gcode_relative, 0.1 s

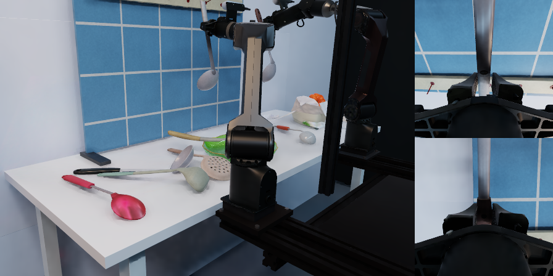R 460 -369 425, 95 -1 -31, 2 100 1, 18. L 482 -66 420, 99 -9 13, 9 100 3, 24. Camera -402 839 358, 67 -69 -27, -72 -70 1

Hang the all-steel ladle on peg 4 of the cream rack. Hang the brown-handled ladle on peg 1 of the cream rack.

T1 G91 G1 X0.0 Y0.0 Z0.0 A0.0 B0.0 C0.0 S0.0
T2 G91 G1 X3.0 Y-0.1 Z-0.9 A-0.2 B-0.1 C0.0 S0.0
